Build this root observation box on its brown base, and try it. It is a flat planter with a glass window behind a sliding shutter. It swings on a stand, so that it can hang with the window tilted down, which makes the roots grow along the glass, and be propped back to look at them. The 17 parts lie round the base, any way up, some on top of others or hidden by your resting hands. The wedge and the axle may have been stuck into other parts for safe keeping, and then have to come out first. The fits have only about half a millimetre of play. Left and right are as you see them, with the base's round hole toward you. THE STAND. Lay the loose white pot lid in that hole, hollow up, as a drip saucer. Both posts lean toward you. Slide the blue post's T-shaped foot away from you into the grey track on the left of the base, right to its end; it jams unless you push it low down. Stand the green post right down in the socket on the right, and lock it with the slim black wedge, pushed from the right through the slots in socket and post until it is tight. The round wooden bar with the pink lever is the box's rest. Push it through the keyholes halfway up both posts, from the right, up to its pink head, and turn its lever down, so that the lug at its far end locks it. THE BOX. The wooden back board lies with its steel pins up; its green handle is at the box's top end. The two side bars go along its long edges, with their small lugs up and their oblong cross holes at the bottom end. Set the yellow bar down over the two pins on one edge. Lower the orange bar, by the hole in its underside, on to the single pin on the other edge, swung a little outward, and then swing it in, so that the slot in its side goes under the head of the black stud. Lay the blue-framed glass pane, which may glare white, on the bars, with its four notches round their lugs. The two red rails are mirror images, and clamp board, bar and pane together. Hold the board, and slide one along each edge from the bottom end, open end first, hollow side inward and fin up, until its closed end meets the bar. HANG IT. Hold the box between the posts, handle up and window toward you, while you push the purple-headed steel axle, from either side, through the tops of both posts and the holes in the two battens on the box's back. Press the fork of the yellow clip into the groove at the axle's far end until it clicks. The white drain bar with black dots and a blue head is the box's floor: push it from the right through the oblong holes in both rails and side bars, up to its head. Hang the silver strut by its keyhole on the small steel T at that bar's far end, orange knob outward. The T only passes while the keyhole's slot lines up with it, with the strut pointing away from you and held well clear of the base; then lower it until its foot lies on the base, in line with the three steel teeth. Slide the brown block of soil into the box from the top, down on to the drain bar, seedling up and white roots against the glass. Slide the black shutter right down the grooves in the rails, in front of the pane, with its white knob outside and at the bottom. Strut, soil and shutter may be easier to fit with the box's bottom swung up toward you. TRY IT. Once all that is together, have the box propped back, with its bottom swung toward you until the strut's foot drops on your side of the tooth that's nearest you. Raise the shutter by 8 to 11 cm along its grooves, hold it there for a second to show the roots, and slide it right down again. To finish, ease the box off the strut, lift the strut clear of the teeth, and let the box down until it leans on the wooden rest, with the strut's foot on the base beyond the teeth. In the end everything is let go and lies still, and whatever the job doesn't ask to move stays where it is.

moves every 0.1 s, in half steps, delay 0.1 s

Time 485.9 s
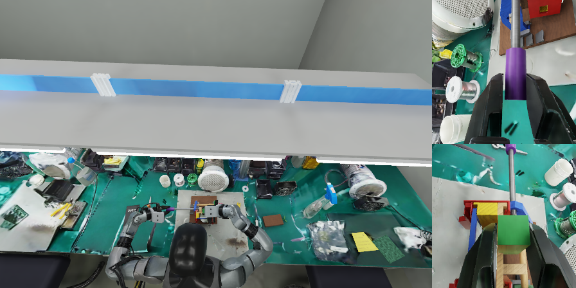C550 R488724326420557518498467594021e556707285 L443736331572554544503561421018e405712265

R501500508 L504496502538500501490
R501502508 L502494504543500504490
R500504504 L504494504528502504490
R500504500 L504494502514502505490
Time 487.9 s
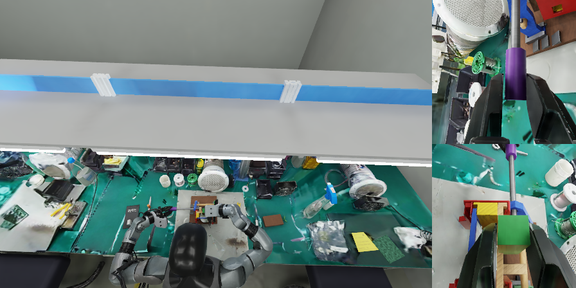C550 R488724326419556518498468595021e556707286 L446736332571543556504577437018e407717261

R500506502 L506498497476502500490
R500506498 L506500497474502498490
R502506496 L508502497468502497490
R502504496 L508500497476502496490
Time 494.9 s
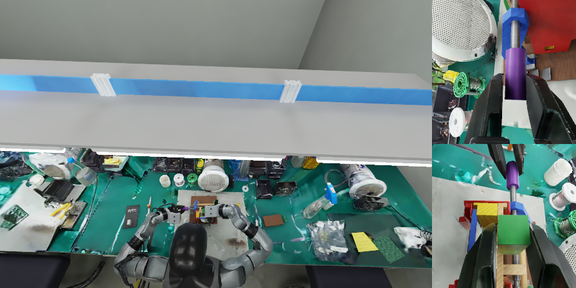C550 R488724326420557519498467594021e556707286 L463735332571553546502563423018e408717269

R500502504 L506500495510500499490
R500504504 L508498497526502500490
R500506502 L508496499538502499490
R500508500 L510496499540502501490
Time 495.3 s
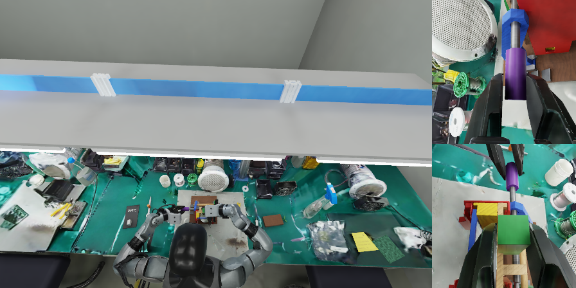C550 R488724327419556518498467594021e556707286 L463736332571550549503568427018e408718268

R500508498 L510498499526502500490
R501508494 L510498497514502501490
R501506494 L510500497490502499490
R501502492 L510500495474502498490
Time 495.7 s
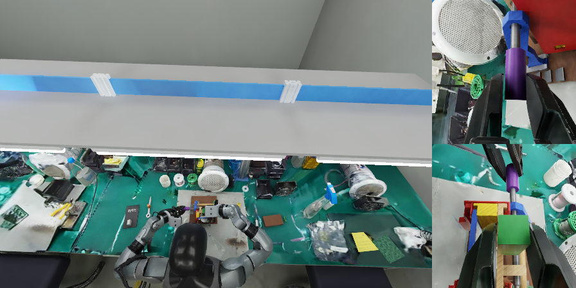C550 R488724326419556519498466594021e556707285 L464735332571544556502577437018e409719266

R501500494 L512500495462502497490
R500498496 L511502493459502496490
R500496498 L509500493472502496490
R500496500 L510500495486502495490
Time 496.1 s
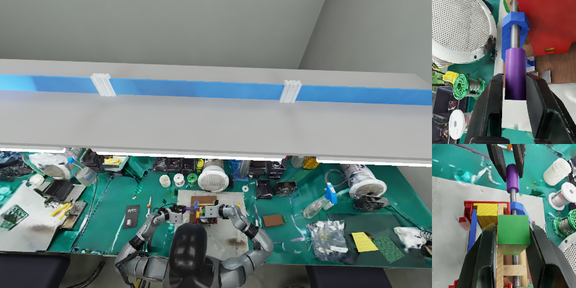C550 R488724326420556519499466594021e556707285 L465736332571554546502564423018e409718270

R498498504 L508498497510502497490
R499498506 L510496497526502498490
R498498504 L508496497524502498490
R500502504 L510496497526502500490
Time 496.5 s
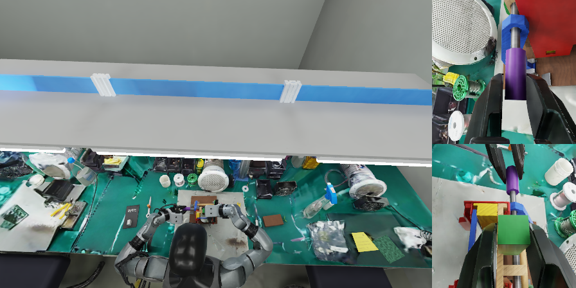C550 R488724326420557518498467595021e556707286 L465736332571551548503567426018e409718269

R500504504 L510496499532502499490
R498504504 L510498497526502500490
R500506502 L510498497512502499490
R500508500 L510498497
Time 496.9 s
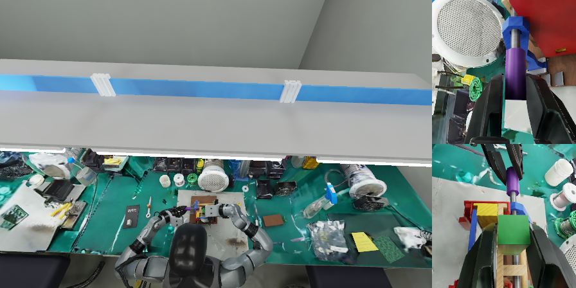C550 R488724327419556518498467594021e556707286 L465735332571544556503577436018e409720266

R500508500 L510500495
R500508496 L512500495488502497490
R501508494 L512500495474502498490
R501508494 L511500493476502496490
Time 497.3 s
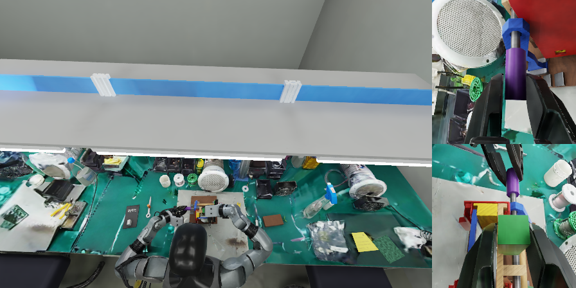C550 R488724327419556518498466594021e556707285 L466735332571545554502575434018e409720267

R502504496 L509500493486502497490
R502502498 L508498495
R502500500 L508498497
L508498497
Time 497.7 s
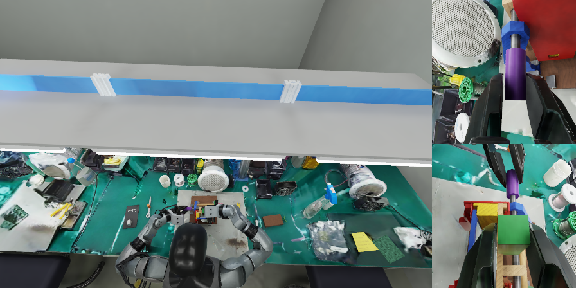C550 R487724326419556519498466594021e556707285 L466736332571549551503570428018e409719269

L508498495
L506498495
L506498495
L506498495
L506498495
L506498495
L506498495
L506498497
L506498497
